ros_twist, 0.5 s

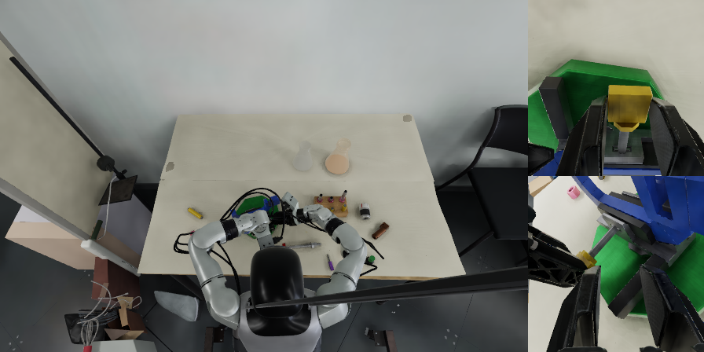R 332 0 71, 11 90 -42, 81 -33 -48, 27. L 288 54 51, 14 10 -99, -35 94 4, 28. Camera -96 17 1053, 53 1 -85, -3 -100 -3

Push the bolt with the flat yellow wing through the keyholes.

right_twist: {linear: {x: 0.000, y: 0.000, z: 0.000}, angular: {x: 0.00, y: 0.00, z: 0.00}}
right_gripper: {position: 0.028}
left_twist: {linear: {x: 0.019, y: 0.006, z: 0.000}, angular: {x: 0.00, y: 0.00, z: 0.00}}
left_gripper: {position: 0.000}
